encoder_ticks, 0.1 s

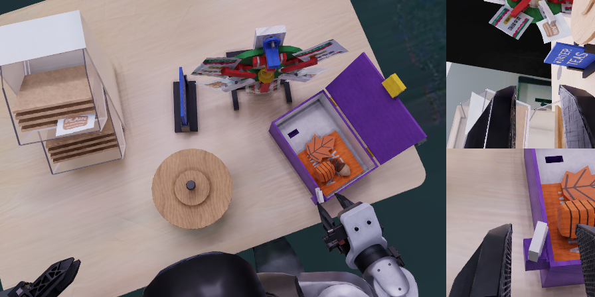R joints 76 -26 -17 -52 32 -1 16, 108 -214 123, 85 10 -51, 12 -99 0, 28. L joints 25 80 6 8 70 -69 69, 152 192 167, 42 -91 -1, -17 -7 -98, 20. Camera 93 -26 968, 19 -7 -98, -34 -94 0
2912,1757,1852,1462,2417,2036,2225,28,2337,2963,2119,2138,2841,1260,2834,20

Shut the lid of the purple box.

2929,1756,1845,1462,2423,2039,2226,28,2337,2963,2119,2138,2841,1260,2834,20
